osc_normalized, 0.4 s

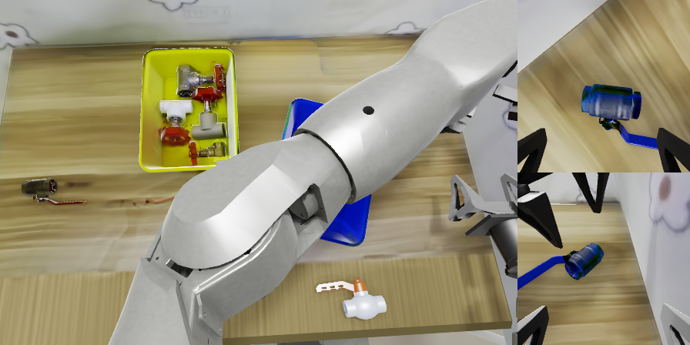R 439 -261 107, 92 -2 -39, -2 -100 1, 89. L 584 -226 97, -7 -24 -97, -82 57 -8, 89. Camera 342 171 605, 24 -6 -97, -4 -100 5

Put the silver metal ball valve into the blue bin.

[0.000, 0.000, 0.000, 0.000, 0.000, 0.000, -0.98, -0.001, -0.027, -0.028, 0.053, 0.010, -0.080, -0.98]
